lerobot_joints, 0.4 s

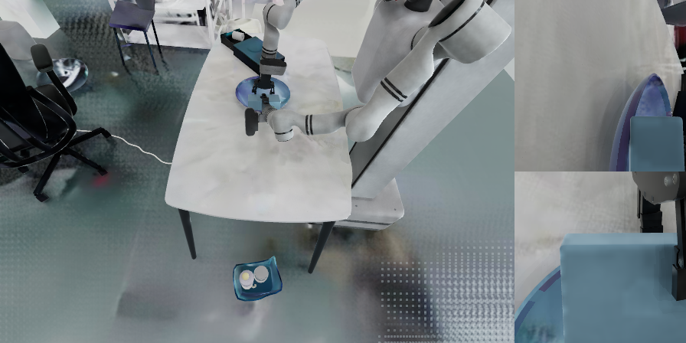R joints 78 96 -155 -49 -90 -63 129, 407 -107 33, 8 2 -100, 99 12 8, 63. L joints -33 -118 87 44 92 62 -169, 398 -9 51, 25 -84 -48, 9 -47 88, 64. Camera 352 754 700, 4 -55 -83, -99 -11 2
{"right_j1.pos": 77.6, "right_j2.pos": 96.5, "right_j3.pos": -155.2, "right_j4.pos": -49.0, "right_j5.pos": -90.2, "right_j6.pos": -62.6, "right_j7.pos": 129.3, "right_grip.pos": 99, "left_j1.pos": -32.9, "left_j2.pos": -118.0, "left_j3.pos": 86.7, "left_j4.pos": 43.6, "left_j5.pos": 92.2, "left_j6.pos": 61.8, "left_j7.pos": -168.9, "left_grip.pos": 100}

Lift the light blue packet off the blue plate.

{"right_j1.pos": 78.8, "right_j2.pos": 97.9, "right_j3.pos": -155.0, "right_j4.pos": -47.8, "right_j5.pos": -90.2, "right_j6.pos": -62.8, "right_j7.pos": 129.9, "right_grip.pos": 100, "left_j1.pos": -32.9, "left_j2.pos": -118.0, "left_j3.pos": 86.7, "left_j4.pos": 43.6, "left_j5.pos": 92.2, "left_j6.pos": 61.8, "left_j7.pos": -168.9, "left_grip.pos": 100}
